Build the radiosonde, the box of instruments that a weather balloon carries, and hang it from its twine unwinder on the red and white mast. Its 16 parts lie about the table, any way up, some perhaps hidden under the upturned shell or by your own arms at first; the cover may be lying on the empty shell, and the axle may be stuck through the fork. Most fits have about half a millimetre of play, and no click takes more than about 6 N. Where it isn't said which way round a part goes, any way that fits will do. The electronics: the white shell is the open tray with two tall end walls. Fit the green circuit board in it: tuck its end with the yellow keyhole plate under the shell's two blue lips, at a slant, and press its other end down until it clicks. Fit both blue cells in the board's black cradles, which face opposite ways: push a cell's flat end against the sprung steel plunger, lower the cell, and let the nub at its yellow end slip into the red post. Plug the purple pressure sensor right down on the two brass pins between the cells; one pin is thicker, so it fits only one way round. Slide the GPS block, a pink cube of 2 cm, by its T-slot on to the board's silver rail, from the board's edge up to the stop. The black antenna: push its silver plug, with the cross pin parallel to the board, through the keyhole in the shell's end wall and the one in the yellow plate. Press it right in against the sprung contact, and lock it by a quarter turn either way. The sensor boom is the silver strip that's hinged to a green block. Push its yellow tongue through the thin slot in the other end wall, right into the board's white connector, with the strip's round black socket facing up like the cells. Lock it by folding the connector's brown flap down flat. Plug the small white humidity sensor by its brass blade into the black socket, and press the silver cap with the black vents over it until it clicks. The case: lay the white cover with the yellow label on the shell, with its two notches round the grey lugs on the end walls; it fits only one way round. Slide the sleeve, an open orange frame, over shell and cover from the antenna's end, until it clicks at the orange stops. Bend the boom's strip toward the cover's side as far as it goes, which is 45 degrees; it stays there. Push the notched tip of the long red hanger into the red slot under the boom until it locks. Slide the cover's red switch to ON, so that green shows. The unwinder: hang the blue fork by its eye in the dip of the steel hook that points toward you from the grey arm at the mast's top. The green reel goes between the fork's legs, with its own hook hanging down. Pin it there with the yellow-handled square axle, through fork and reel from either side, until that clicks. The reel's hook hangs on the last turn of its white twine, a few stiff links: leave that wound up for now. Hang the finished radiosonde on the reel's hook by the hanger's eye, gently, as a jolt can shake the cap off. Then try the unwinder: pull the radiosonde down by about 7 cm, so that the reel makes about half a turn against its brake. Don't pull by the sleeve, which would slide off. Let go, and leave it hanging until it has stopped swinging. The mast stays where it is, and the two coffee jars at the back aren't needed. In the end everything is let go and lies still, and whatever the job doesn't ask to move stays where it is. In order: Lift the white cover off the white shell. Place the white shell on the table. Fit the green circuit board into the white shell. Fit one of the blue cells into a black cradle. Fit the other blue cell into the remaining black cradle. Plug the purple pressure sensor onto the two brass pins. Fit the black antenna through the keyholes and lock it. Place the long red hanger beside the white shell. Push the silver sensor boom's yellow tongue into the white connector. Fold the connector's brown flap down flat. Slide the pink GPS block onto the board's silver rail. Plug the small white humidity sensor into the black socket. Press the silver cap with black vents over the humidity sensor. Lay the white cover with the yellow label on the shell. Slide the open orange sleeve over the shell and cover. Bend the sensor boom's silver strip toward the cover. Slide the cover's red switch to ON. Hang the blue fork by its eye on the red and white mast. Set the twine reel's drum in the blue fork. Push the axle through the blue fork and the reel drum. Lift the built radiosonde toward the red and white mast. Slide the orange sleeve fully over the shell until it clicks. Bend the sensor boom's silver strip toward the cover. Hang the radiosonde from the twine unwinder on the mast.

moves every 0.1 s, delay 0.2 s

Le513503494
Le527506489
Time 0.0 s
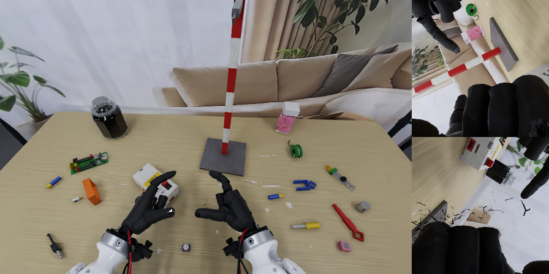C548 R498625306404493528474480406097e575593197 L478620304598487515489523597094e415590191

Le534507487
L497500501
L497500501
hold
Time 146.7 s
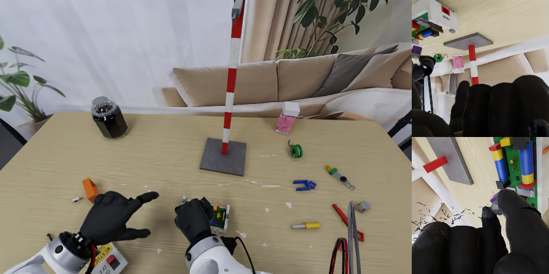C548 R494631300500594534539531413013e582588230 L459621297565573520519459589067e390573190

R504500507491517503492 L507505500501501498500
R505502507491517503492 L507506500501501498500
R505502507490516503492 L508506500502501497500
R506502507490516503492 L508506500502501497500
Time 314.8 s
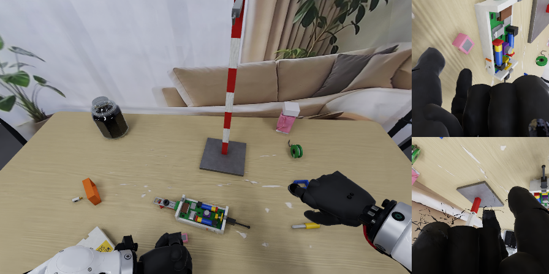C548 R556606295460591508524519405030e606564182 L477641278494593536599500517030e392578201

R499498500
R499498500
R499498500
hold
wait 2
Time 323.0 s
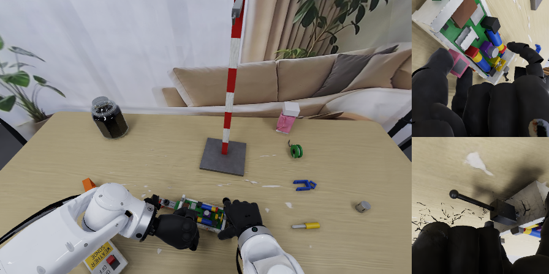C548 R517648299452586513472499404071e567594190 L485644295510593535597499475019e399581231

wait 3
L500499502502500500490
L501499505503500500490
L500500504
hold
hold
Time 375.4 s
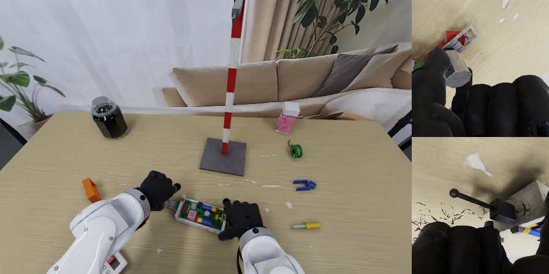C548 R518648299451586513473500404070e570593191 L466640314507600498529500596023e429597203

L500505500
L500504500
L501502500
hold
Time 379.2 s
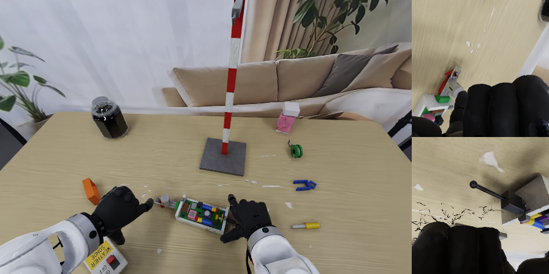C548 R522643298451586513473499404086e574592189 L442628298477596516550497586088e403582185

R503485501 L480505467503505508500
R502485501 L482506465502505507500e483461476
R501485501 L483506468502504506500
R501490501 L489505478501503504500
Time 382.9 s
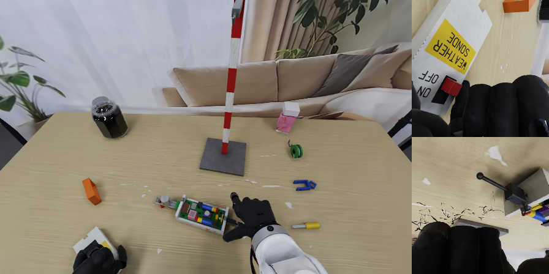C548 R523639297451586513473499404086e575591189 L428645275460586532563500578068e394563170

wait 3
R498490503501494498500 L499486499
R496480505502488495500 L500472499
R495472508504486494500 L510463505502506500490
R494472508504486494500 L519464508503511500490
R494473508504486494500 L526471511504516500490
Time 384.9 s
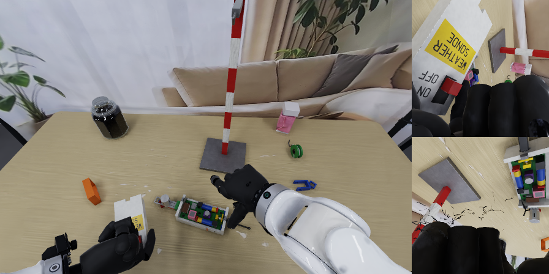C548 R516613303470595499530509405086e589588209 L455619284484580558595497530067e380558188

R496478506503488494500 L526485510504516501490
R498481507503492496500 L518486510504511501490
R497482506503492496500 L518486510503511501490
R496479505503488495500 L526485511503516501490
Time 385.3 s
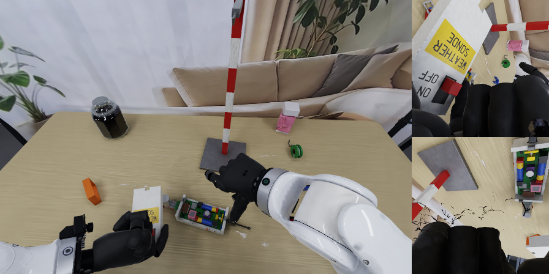C548 R515606305476597498544509411086e590586217 L463614288495578563599496512067e379561197

R498482506503492496500 L519486511504511500490
R499483507503492496500 L519486511504510500490
R496479505503488494500 L526484510504515500490
R499483506503493496500 L519486510503511500490
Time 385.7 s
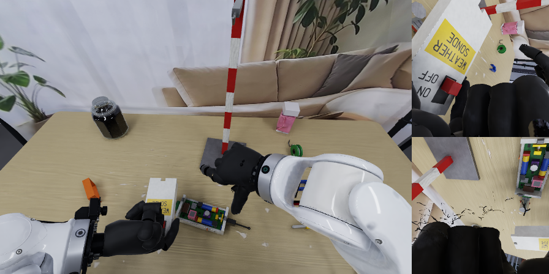C548 R513600307481598499554510416086e591585223 L470610291504576565600498497067e380564205

R498483507503492496500 L519486511503511500490
R497479506502488494500 L526484511504516500490
R499482507503493496500 L519485510504511500490
R499484507503494496500 L517487510503509500490
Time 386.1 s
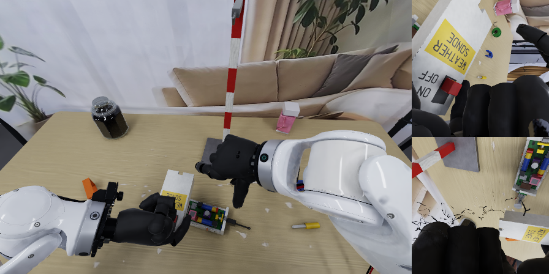C548 R511592308488599498568507427086e591582231 L479605294517573566597499476067e384569215

R497485504502491496500 L519489508502511500490
R497482506503492496500 L520486510503511500490
R499490504502496497500 L511491506502506500490
R499492503501496498500 L510493505502506500490
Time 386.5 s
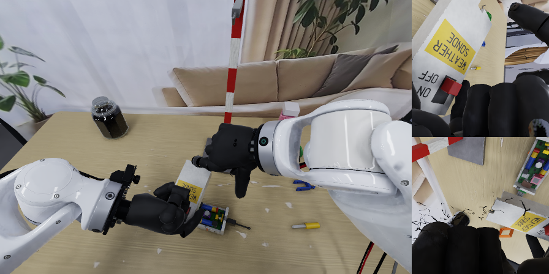C548 R510586310493600500576506435086e591579238 L486601297527571565592500461067e388573225

R499492502501495498500e506488512 L511494504502507500490
R500491504502496498500e507486512 L511492505502506500490
R500492503501497498500 L509493504502504500490
R500493502501497498500 L508494503501504500490
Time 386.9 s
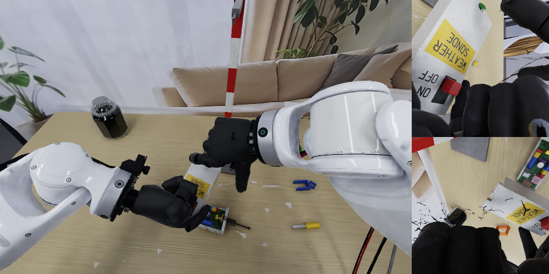C548 R509583310496600501580504440086e592576243 L490599299532570564588502453067e391573232

R500494503501497498500 L507495502501504500490
R500495502501497498500 L507494503501504500490
R500494503501497498500e507487508 L508494503501504500490
R500495502e508487507 L505496502501503499490
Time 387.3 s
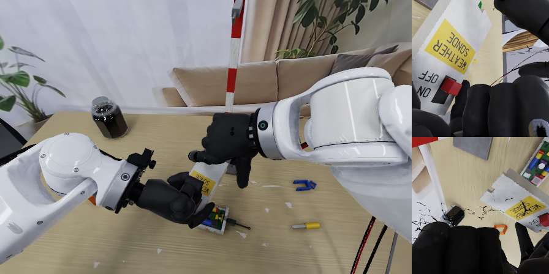C548 R509581311498600502583503444086e593573246 L493597300535569563586503448067e393574236

R502497502 L502498501
Le497496502
L502498500e497496502
L501498500
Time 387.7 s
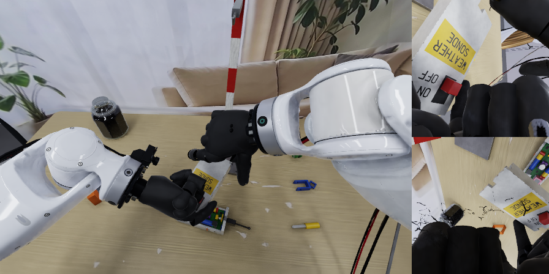C548 R509579311499600502584502446086e594570247 L494596301538569562584503446067e394574238

L501498500
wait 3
R498511506501501500500
R496522512
R494529511499501500500
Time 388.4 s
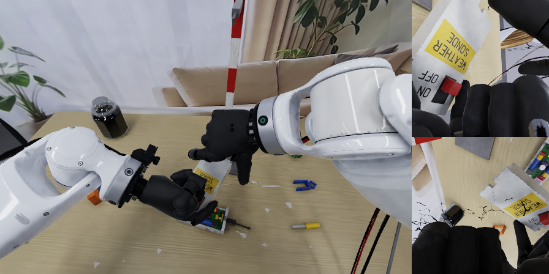C548 R509579312499600504584503446086e594570247 L495596301538569562584503446067e394573239

R495526511499502501500
R496519507e502498500
R498516504e505495501
R500514506
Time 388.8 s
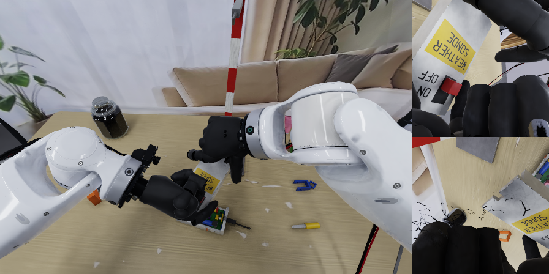C548 R507588317498600505583504444086e592574246 L495596301538569562584503445067e394573239

R499513505
R498511503
R498510500500501500487
R498509498500501500487e504497499
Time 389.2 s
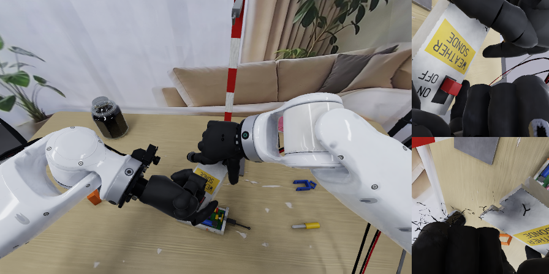C548 R507593319498600505582504444086e592573246 L495596301538569562584503445067e394573239

R498508496499500500495e505495500
R498504496
R496501495
R497500495
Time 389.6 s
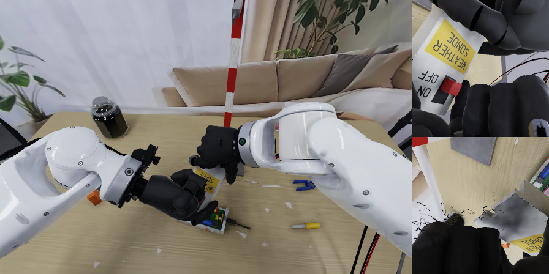C548 R506596319498600504582504443075e593572246 L495596301538569562584503445067e394573239

R498501496500500500460
R499502498500500500460
R500502499500500500460
R500501499500500500460
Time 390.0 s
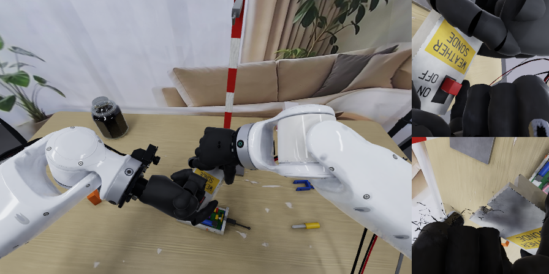C548 R505596318498600505582504443071e593572246 L495596301538569562584503446067e394573239

R500501499500500500460
hold
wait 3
L500500500500500500514
L500499500500500500511
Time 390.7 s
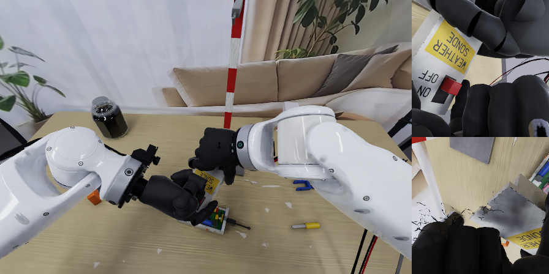C548 R505596318498600505582504443070e593573246 L495596300538569562584503445067e394573239

L501498501500500500527
L502497501500500500518
L503497503500499500509
L503496504
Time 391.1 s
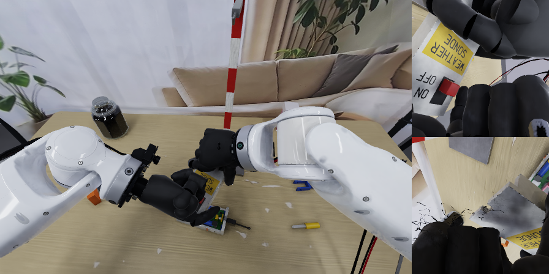C548 R505596317498600505582504443070e593573245 L495595301538568562584503445083e394573239

L500489499
L496484493
L492477488
L490475485
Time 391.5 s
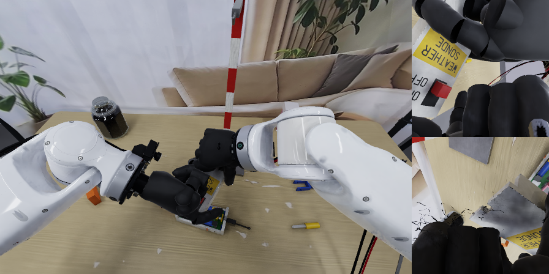C548 R505596317498600505582504443070e593573245 L496592301538568562584503446088e394572240

L494485490e490490497
L497496497e495494500
L499502500
hold
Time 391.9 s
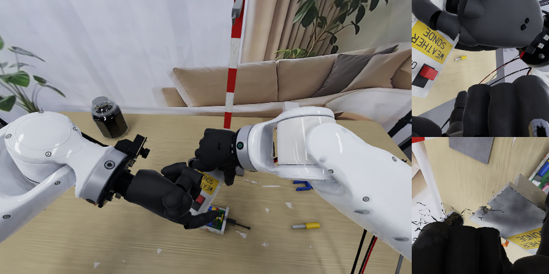C548 R505596317498600505582504443070e593573245 L493584296538568563584503446088e390569238

hold
R500505503499505501490 L494505501495494498481
R501510507499510502490 L490509503491488495481
R501515505498513502490 L487512503489486493491
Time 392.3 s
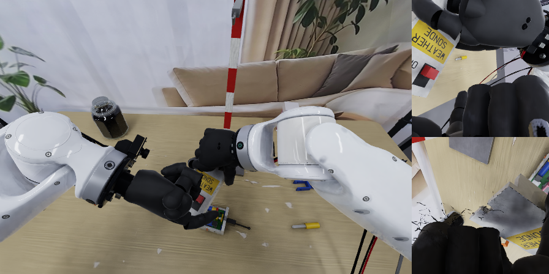C548 R505596318498600505581505442070e593573245 L493584297537569562585502447084e390569237

R501515503497513502490 L487512502488486493500
R500515502497512502490 L486512502488485493500
R501515501498512502490 L486513502488485493500
R501516499498513503490 L487513501488485493500
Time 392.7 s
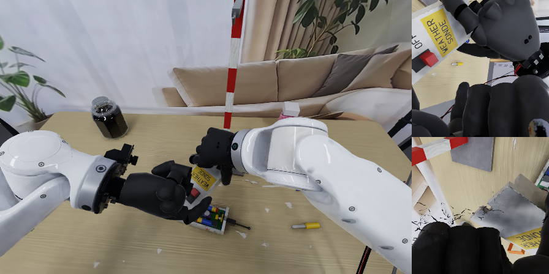C548 R506600321496600504570506429070e591576244 L489588298533574558593486466070e388572229

R500516498497513503490 L487512501488485493500
R499515496497512502490 L487512501488486493500
R500515496498512502490 L487512502489486493500
R500516495498512503490 L487512502489485493500
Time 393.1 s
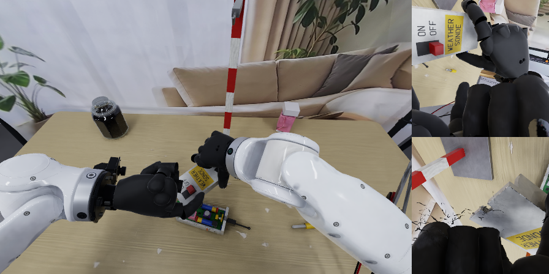C548 R507605322492600503555507417070e588580241 L483592299529580552596472489070e388574219

R500515494497512503490 L488512501488485493500
R500515492497512502490 L488512501488486493500
R500515492498512502490 L488511502488486493500e506505480
R499516490497512503490 L488511502488485493500
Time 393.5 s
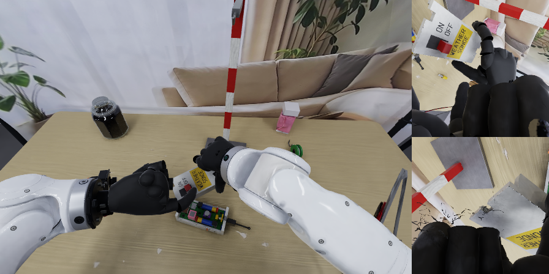C548 R507610321489599503539507408070e585584237 L478596301527585545592463514070e390577210

R499515489497512503490 L488511502489485493500
R499515489498513503490 L488511501489486492500
R499515488497513503490 L487511502489486492500
R499516485497512502490 L487511502489485493500
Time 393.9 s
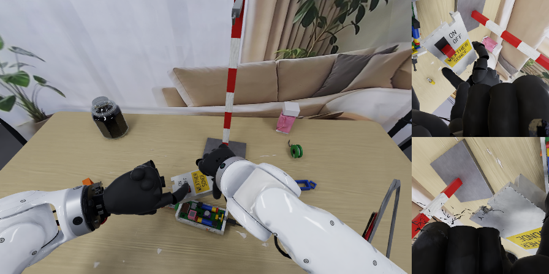C548 R508615319486599504521507402070e581587234 L474600302528589536582458539070e394580203

R500515486497512502490 L488511502488485493500
R499516484497512503490 L489510502488485492500
R499515484498512503490e486510482 L488511502489486493500
R499516481497512502490e486510481 L488511502489486493500
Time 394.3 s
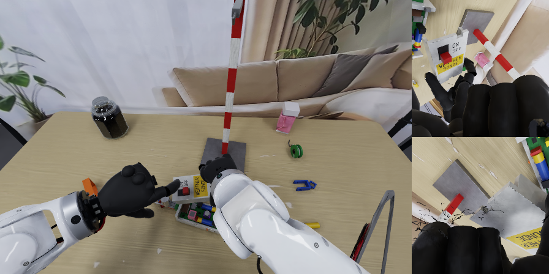C548 R508620314483599504502505400070e577591229 L469604303531591528567459562070e400583195

R499516481497513503490 L487510502489485492500
R500516481497512503490 L488510502489485492500
R499516478497512503490 L488510502489485493500
R499516481497510502490 L489509502490487494500
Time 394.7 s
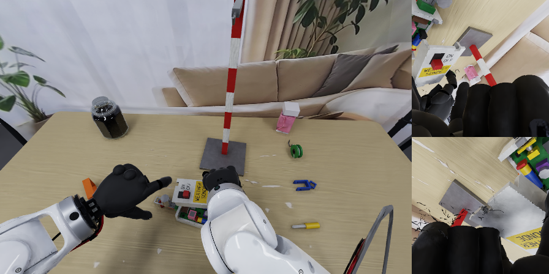C548 R509625309481598506484503401070e572594223 L464609304535591520548464580070e407586190

R498516484497507502490 L491507502492490495500
R500514488498505501490 L493506502494492495500
R499511491499503501490 L495504501496494497500
R498510495 L495505500496494498500
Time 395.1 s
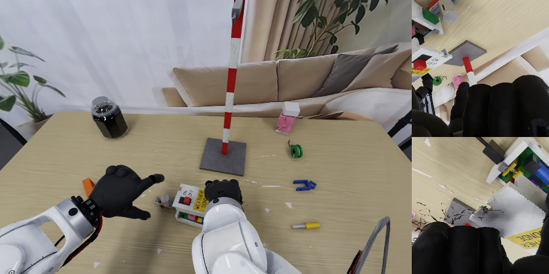C548 R509630303479597507471500404070e569596218 L460612306540591514531472591070e413589188

R499509497 L495504500496495497500
R499510497 L496504500496495497500e503501499
R499510497 L495504501496494497500
R499510497 L496505500495495497500
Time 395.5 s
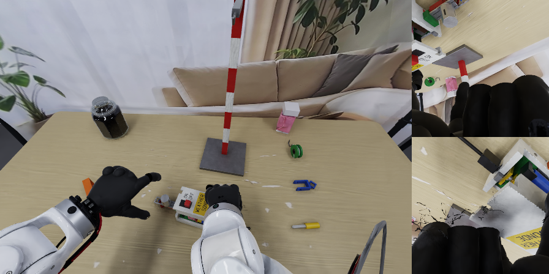C548 R509633302478597507469500405070e568596216 L458613306542590513523476594070e416590187

R499508497 L497504500496496498500
R499505497 L497501501
R499503497
R499502498
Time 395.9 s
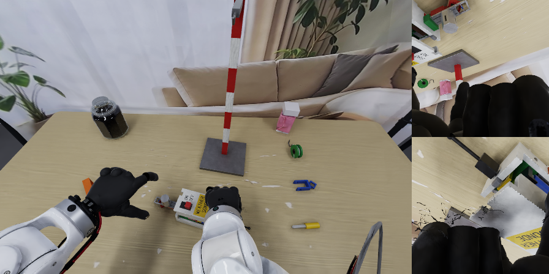C548 R509635302478597507469500405070e568596216 L457615306544589510516481597070e417590187

R499502498
R499502498
R499501499
hold
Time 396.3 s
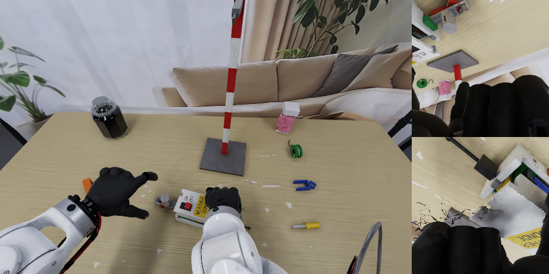C548 R509636301478597507469500405070e568596216 L456615306544589511516481597070e418590187

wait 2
R500502500
R501504500
R501505500501501501490
R501506500
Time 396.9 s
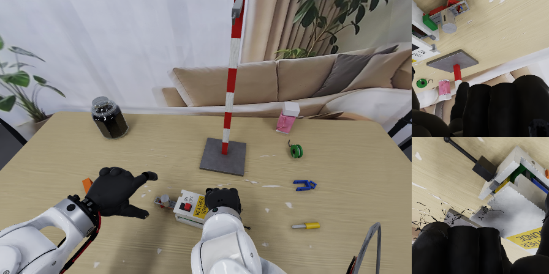C548 R509636301478597507470500405070e568596215 L456615306544589511516481597070e418590187

R501504500
R501502500
hold
hold
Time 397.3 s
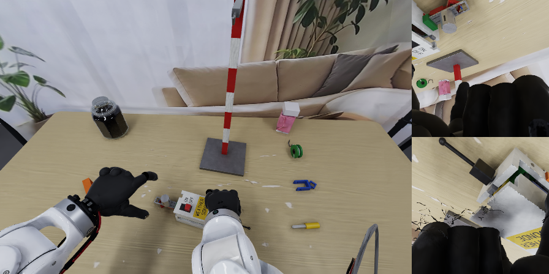C548 R509638301477597507469500405070e568596215 L456615306544589511516481597070e418590187

R501500500501501501490
R502501500
R502501500
hold
hold
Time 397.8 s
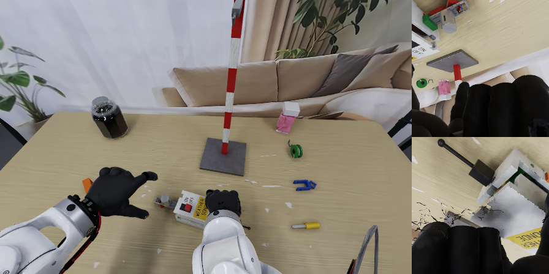C548 R509638301477597508468500405070e568596214 L456615306544589511516481597070e418590187

hold
R501501501
R501503501
R501504500
R501504500
R500505500
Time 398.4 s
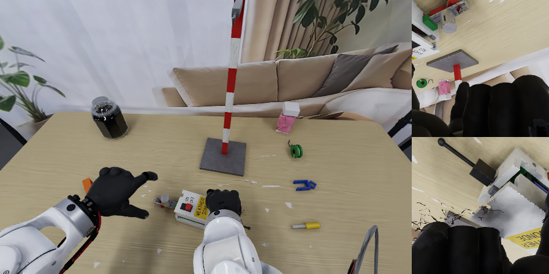C548 R509639302476597509468501405070e569596214 L456615306544589511516481597070e418590187

R500507500
R500506499
R500507499
R500508499
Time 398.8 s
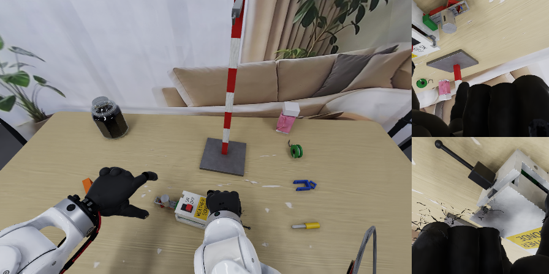C548 R509640302477597509468501405070e569596214 L456615306544589511516481597070e418590187

R500507499
R499507499
R499508499
R500507499
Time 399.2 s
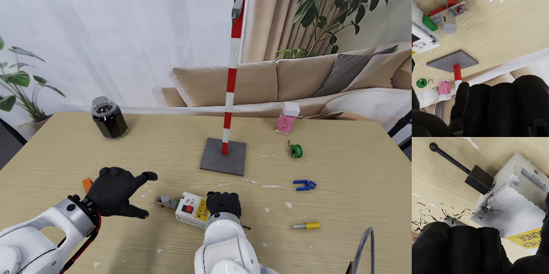C548 R509643302477597509468501405070e568596213 L456615306544589511516481597070e418590187

R500500500500500500490
R500500500
hold
hold
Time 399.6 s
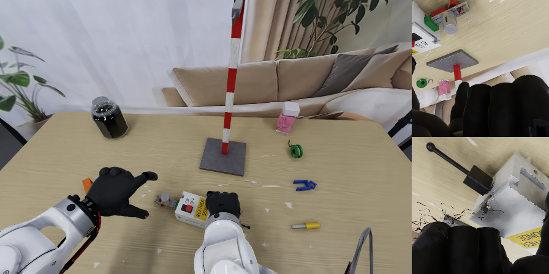C548 R509643302476597510468502405070e568596213 L456615306544589511516481597070e418590187

R500502500500499500490
R500503500499498500490
R500504499
R500505498
R500504497499501500490
R500504496499503500490
